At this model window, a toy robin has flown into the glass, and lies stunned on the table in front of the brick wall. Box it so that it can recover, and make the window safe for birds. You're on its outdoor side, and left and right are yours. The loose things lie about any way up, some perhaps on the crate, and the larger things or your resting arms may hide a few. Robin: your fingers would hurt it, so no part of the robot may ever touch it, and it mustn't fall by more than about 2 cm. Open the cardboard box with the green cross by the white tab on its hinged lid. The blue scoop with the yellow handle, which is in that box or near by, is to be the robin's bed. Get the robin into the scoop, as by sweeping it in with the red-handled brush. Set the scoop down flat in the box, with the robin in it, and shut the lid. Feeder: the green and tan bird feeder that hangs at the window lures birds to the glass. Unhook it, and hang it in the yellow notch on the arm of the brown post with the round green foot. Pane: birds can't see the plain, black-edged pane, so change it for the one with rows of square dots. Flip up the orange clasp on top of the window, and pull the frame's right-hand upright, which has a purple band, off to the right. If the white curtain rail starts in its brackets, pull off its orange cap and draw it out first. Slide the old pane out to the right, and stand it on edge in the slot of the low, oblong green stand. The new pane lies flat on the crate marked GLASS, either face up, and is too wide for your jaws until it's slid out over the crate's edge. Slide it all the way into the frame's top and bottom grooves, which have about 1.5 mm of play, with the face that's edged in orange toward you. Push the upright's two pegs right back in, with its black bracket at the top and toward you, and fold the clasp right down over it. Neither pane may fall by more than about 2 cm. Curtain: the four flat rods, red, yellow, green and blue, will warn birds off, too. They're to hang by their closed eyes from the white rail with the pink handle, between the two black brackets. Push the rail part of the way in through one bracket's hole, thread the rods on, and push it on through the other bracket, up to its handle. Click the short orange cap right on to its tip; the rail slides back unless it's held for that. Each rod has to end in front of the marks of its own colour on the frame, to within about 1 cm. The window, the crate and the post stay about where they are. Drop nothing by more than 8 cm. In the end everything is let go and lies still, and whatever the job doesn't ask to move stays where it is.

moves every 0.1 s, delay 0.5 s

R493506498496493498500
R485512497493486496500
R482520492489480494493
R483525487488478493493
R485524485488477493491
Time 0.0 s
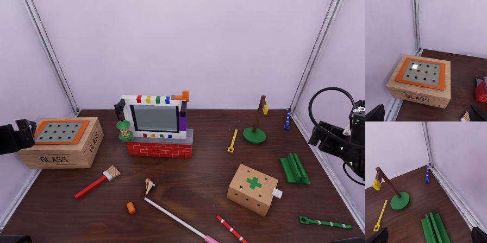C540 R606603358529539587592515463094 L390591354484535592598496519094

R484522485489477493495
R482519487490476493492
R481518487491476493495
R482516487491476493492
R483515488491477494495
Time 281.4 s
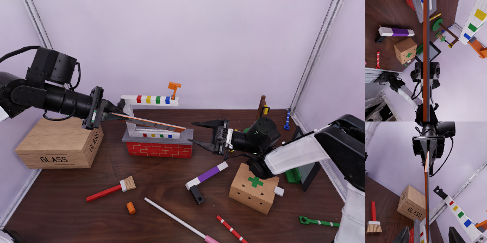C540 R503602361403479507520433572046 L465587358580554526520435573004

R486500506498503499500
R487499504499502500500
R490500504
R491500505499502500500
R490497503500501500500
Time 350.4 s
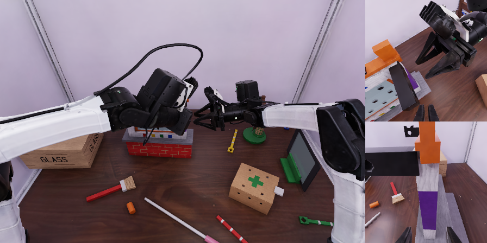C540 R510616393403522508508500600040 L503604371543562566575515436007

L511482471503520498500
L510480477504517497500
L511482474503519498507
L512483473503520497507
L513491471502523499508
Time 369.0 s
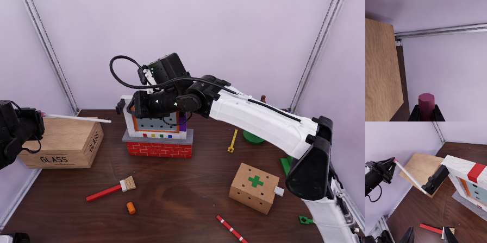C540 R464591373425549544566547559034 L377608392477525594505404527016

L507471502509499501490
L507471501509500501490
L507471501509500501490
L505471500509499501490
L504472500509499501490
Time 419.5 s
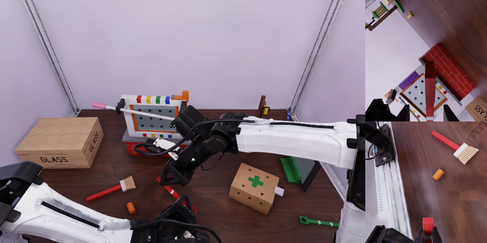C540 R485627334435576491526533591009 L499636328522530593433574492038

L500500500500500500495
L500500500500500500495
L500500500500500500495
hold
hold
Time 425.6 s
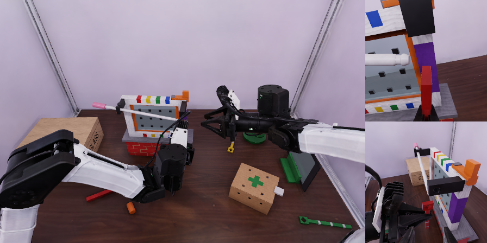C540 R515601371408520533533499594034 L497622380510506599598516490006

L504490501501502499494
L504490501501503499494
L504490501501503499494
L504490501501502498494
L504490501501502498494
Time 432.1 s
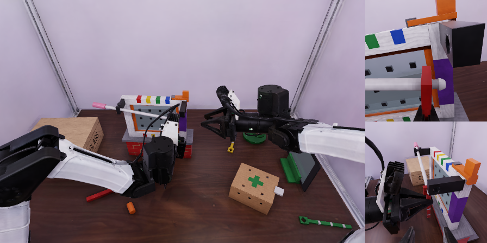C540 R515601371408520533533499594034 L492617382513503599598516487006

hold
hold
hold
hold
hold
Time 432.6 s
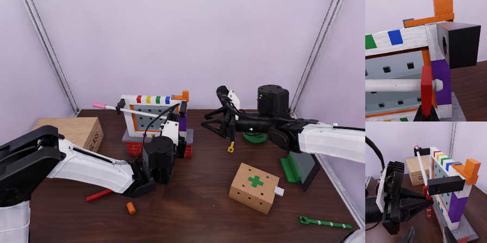C540 R515601371408520533533499594034 L493617382514503599598515486006

L494501501500499500509
L488503501
L480500503
L474497505500498499500
L468496507
L466497506
L466498504
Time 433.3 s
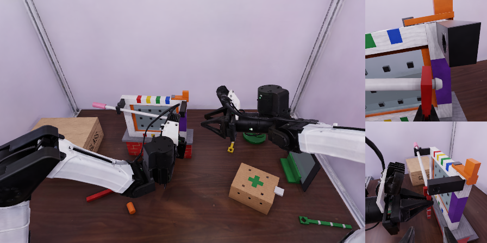C540 R515601371408520533533499594034 L493618382514504599598515485007

L467499503500501500500
L467499503
L467500503
L467501502
L467502503500502502500
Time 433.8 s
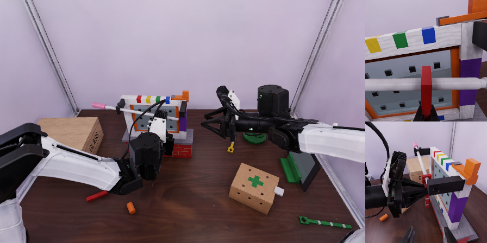C540 R515601371408520533533499594034 L482616384512504599598515487007

L469502503
L472503503499500502500
L478504502
L487506500
L490507500499501503500
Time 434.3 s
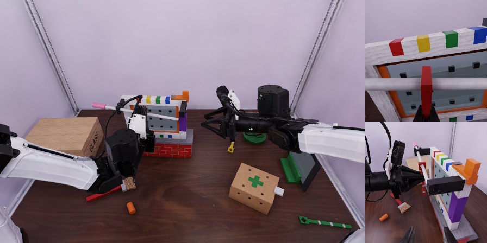C540 R515601371408520533533499594034 L467614385513504599598514487007

L491507500499501503500
L489507501499500504500
L490507501498500503500
L491507500499499503500
L492507500499499503500
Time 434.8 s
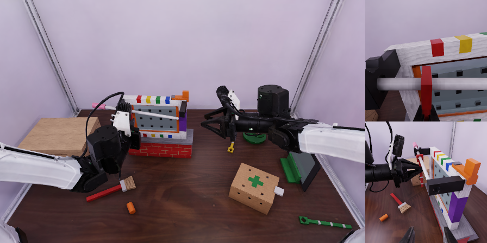C540 R515601371408520533533499594034 L458612386511504599598513488007

L491506500499499503500
L490505501
L492506501499499503500
L496507500
L499507499
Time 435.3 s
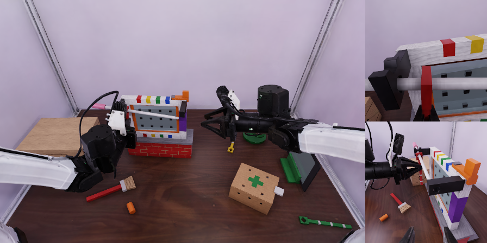C540 R515601371408520533533499594034 L455612387511504599598513488007

L500507499
L500507499
L500507500
L500507500
L500507500
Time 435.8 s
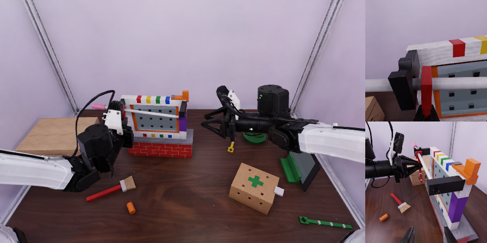C540 R515601371408520533533499594034 L452611387510504599599513490007

L500506500
L500506500
L500506500
L500506500
L500506500
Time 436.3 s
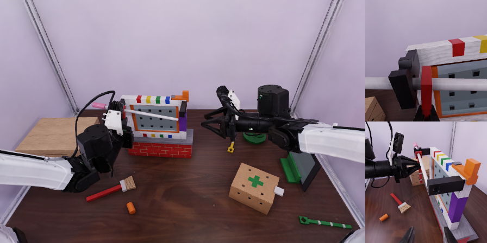C540 R515601371408520533533499594034 L452611387510503599598514489007

L500506500
L500506500
L500506500
L500506500
L500506500
L500506500
L500506500
L500505500
L500505500
L500505500
R505506507497508499500 L500503500499499501490
R510512515494516498500 L500501500
R513524515489522496500 L500501500499500501514
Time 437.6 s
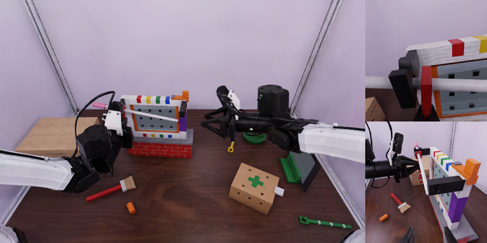C540 R515601371408520533533499594034 L452611387510503599598514489007

R514537511485524493500 L501501500499500501513
R516545509483524492500 L501500500499500501512
R516546507483524492500 L502485501503500496500
R518544508484524493500 L502471502507500493500
R520543508484525493500 L503468502509500491500
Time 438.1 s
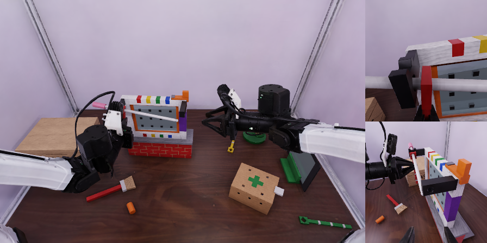C540 R517600375412521542543500590034 L452611387510503599598514489007

R519545508484524492500 L501467493509498492500
R519549507484524492500 L499468483508496492500
R517543508485524493500 L497471477508497493500
R516538510486524494500 L497479472506498494500
R516539510485524493500 L495489477503499496500
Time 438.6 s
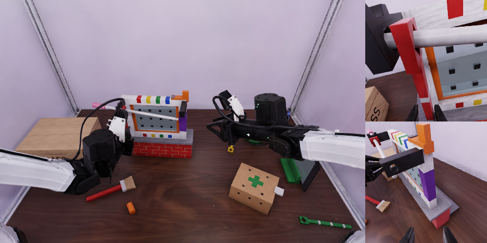C540 R523612378428535560567509574034 L451620386510513599597522488019

R516537510486525493500 L496492483503500496500
R516534510487525494505 L497492490502500496500
R515533510488524494505 L498495494502500497500
R516534509487524494505 L500495496502500497500
R516534508487524493500 L500496496
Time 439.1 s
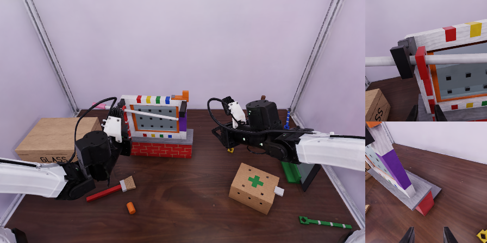C540 R529621381449548571585514551034 L451614379510507599598518489019

R516534507487524493500 L500496496
R517534505487524493500 L500495497502500497500
R518535504487524492500 L500494497502500497500
R519535503487524492500 L499493499502499497500
R522535504487525491500 L499495499
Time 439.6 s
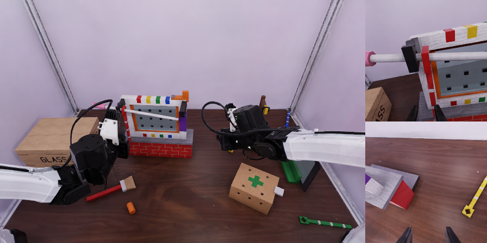C540 R535631385472561574596514524039 L451613378510506599598518489019

R524533504488525491500 L499498500
R522527502490520492500
R521525501491518492500
R518523501492516493500
R517522504492515493500
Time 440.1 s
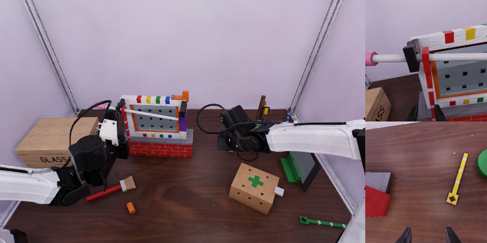C540 R540640388493571570599511499039 L451612377510505599598516489019

R515519502494512493500
R514518501494510494500
R511516501495508494500
R509516503496508495500
R509516503496507495500
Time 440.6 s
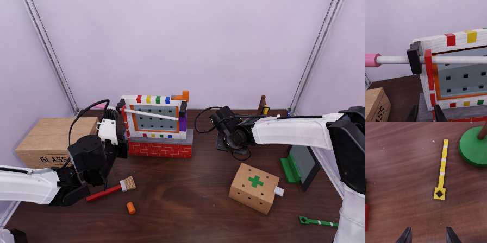C540 R543647390511578562597505477039 L450611377509504599598515490019

R509516502496506496500
R507514503497505496500
R506512502497504496500
R505511501497503496500
R506511499497502496500
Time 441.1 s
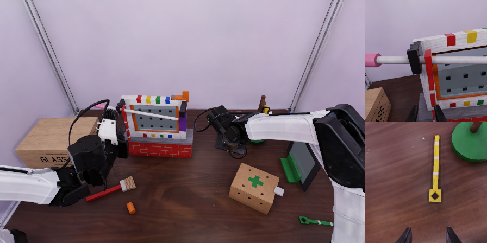C540 R545649392516580558595504469039 L450611377509504599598515490019

R507511498497502496500
R507511498497502495500
R506511498497502495500
R506510498498502496500
R505505499499501497500
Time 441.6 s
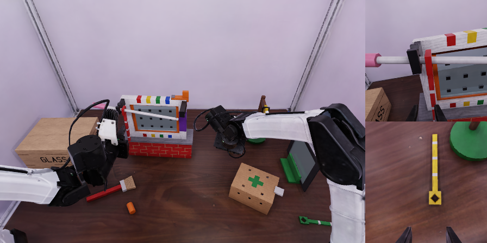C540 R545651393517581557594504466039 L450611377509504599598515490019

R503501499
R502499500
hold
hold
hold
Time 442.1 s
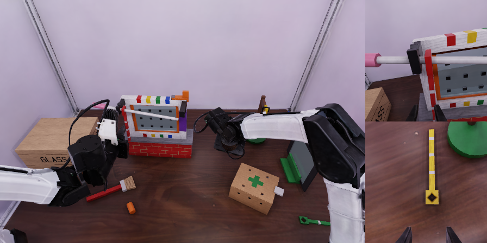C540 R546654393520582554594501465039 L450611377509504599598515490019

hold
R496507511502498502500
R492512520504496504500
R491513521504496505500
R494517520503496504500
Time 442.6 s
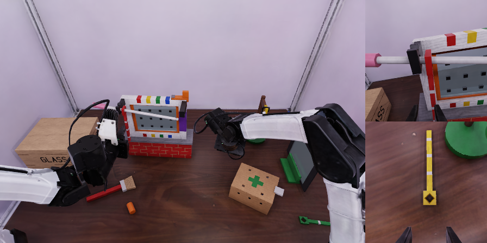C540 R546653393521581554593500464039 L450611377509504599598515490019

R495518515501496503500
R496518512500496502500
R498519509499497502500
R497516508499497502500
R497513507499498502500
R497512505499498502500
R497511505
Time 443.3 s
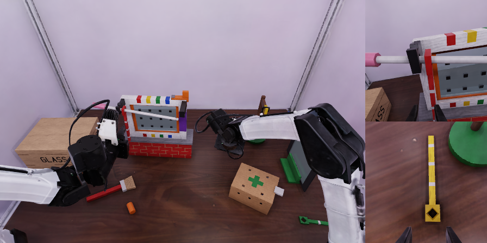C540 R548658399521580557593501464039 L451611377509504599598515490019

R497509505499498502500
R497509505
R496508503
R495506503
R493504503500497502500
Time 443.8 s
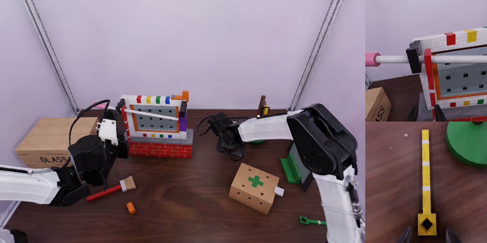C540 R550664400523580555593499463039 L451611377509504599598515490019

R493503503500497502500
R493503502500497502500
R493503503500497502500
R493503502500498502500
R494502502
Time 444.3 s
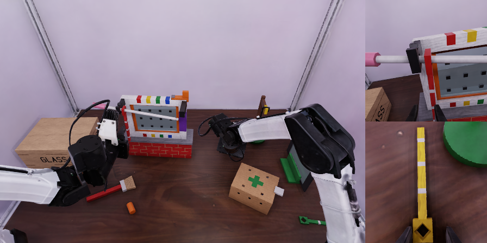C540 R551665401524581554592498462039 L451611377509504599598515490019

R496501501
R497500501
R497500500
hold
hold
hold
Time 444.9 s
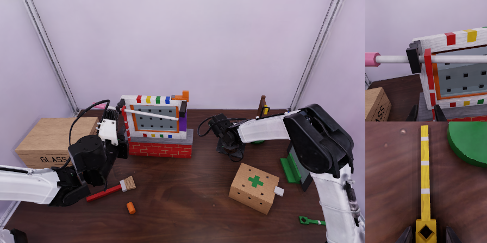C540 R550666401522581554593499463039 L451611377509504599598515490019

R500500499500500500495
R501500500500500500495
hold
hold
hold
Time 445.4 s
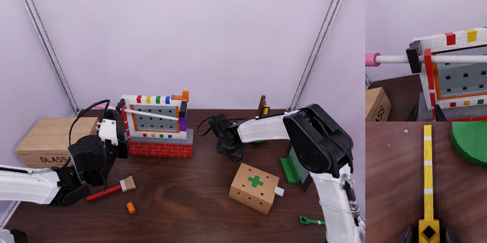C540 R550666401521581554593500464039 L451611377509504599598515490019

hold
R500500499500500500491
R500500499500500500491
R500500499500500500495
hold
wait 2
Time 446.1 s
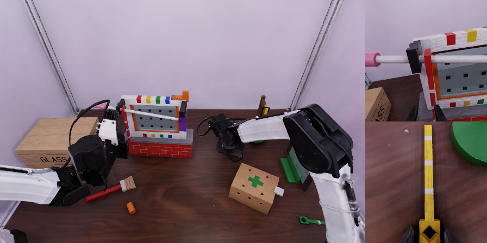C540 R550666401521581555593500464032 L451611377509504599598515490019

R501500499500500500492
R501500499500500500492
R501500499500500500494
hold
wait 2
R501500499500500500478
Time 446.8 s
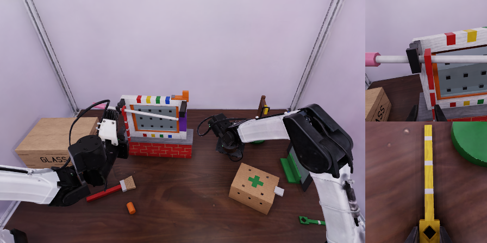C540 R550666401521581555593500464022 L451611377509504599598515490019

hold
hold
hold
hold
R505490493497500498490
R509480487494500496490
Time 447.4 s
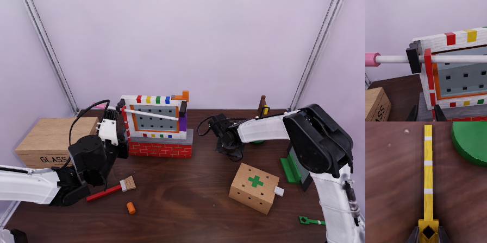C540 R550666402521581555593500464022 L451611377509504599598515490019

R507471490496500497490
R503463496498500499490
R497463505502500501490
R492464511505500503490
R493471511505500503490
R495476508504500502490
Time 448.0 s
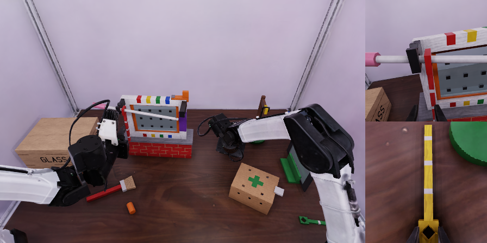C540 R551665400522582553593498464022 L451611377509504599598515490019

R496478507503500502490
R495478507503500502490
R496478508504500502490
R495478508504500502490
R496481507503500502490
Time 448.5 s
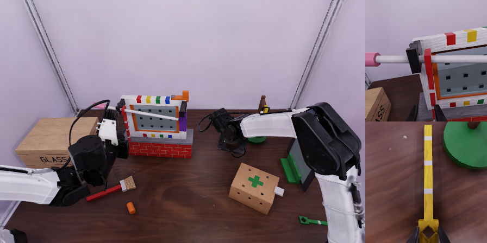C540 R551660399523582552593497464022 L451611377509504599598515490019

R498487504
R500494501
R501502498
R501504498
R501504499
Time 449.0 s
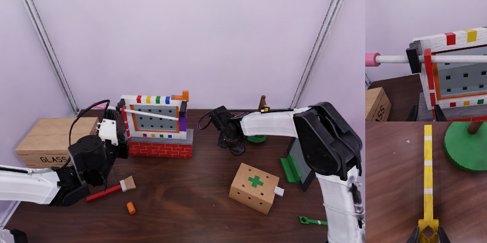C540 R550657401522582553593498464022 L451611377509504599598515490019

R500503500
R500503500
R500503500
R500503500
R500503500
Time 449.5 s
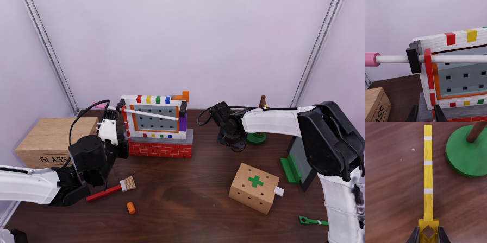C540 R550654401521581554593500464022 L451611377509504599598515490019

R500503500
R500503500
R500503500
R500503500
R500503500
R500503500
R500503500
R500503500
R492503487497495501490 L507496497502505504500
R485503473493489502490 L514492494505510509500
R483503469492487502490 L516491492506511510500
R480494462492485503490 L516492489506512511500
R477482460494484505490 L516493486506513511500
R478475457494484506490 L515494485506513512500
R478473455494484506490 L514494483506513513506
R479474455494484506490 L514494483506513513506
R481478455493484505490 L514496483505513513500
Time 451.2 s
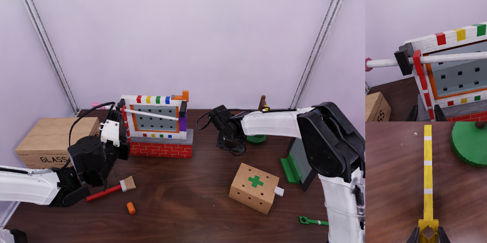C540 R546657396516585550596498472022 L454612376516503599596524484019

R481480454493484505490 L514497483505513514500
R481479454493483505490 L514499483504513515500
R481480454493484505490 L513501482504513515500
R480478455494484506490 L513502482503513515505
R480477457494484506490 L513503482503513515505
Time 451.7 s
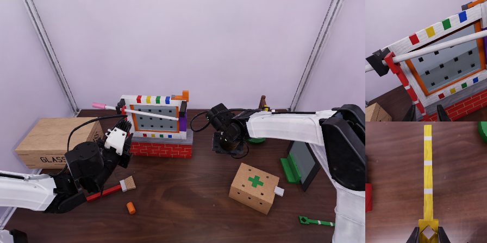C540 R536647383499588548599506491022 L458613371529504596587541472024

R479476458495484507490 L513502483503513515500
R486482467496488505490 L509502487503510511500
R484480468496488506490 L509501487503510511500
R482477467496487507490 L510500485503511511500
R478473462496485508490 L512498483504512512500
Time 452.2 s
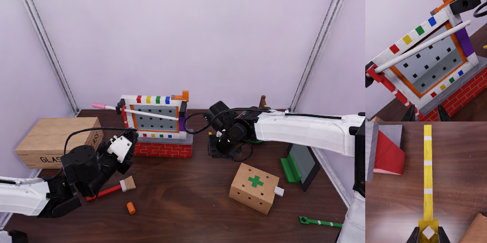C540 R527638370484589543599514509022 L463614366541507591574556462029

R481474470498488508490 L510497486504510509500
R480471469498487508490 L511494487504510509506
R478470467497486509490 L512491487505511509506
R474468461497484510490 L514486486506512509500
R474467457497483510490 L516484485506513510500
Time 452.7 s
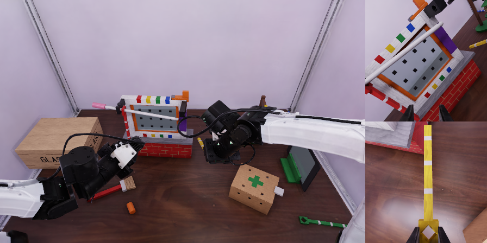C540 R520634359473590534595520523022 L466615361550511586560567456029

R475467456497483510490 L516485484506513511500
R476468459497484510490 L515487484506513511500
R477469462497485510490 L515490482506515513505
R479469465497486509490 L516491480506516515505
R483471473498489508490 L518490478507517517506
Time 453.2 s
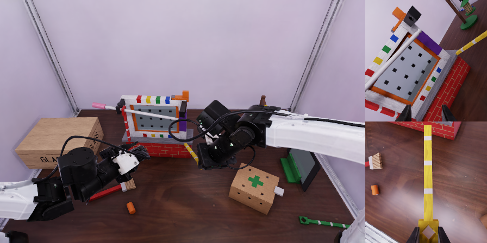C540 R512627348462589527589527536022 L469616357558515580545576453034

R487474480499492508490 L519490476507518518500
R493481487499495506490 L518492477507518518500
R497486491499497504490 L516494478506518518500
R498486493500497504490 L511494483505514513500
R498486493500497504490 L510492484505512511500
